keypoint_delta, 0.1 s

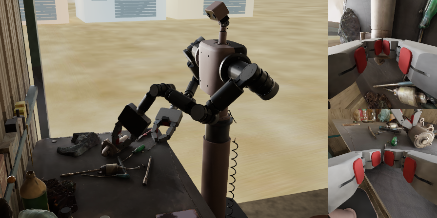R -37 837 1768, -33 36 -87, -93 0 36, 9. L -249 802 1633, -50 82 28, 72 58 -39, 11. Base. Camera 856, 0 34 94, 100 0 0

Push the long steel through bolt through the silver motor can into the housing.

R500499500495499503504499499 L500500500497497501503503498 B500500500
